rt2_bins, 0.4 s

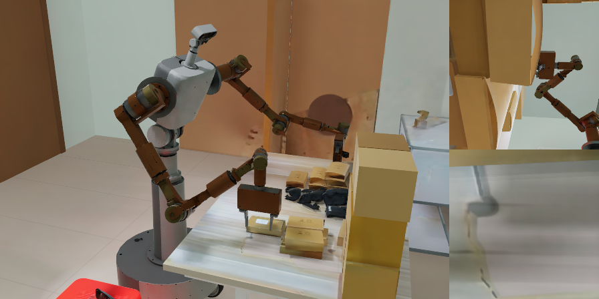R 612 -312 61, 0 0 -100, 99 12 0, 84. L 750 383 102, 12 -99 -7, 0 -7 100, 83. Base. Camera 1118 -1680 892, -40 85 -34, 90 43 0

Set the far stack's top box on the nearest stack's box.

0 128 128 128 128 128 128 0 132 124 125 127 128 128 17 128 128 128
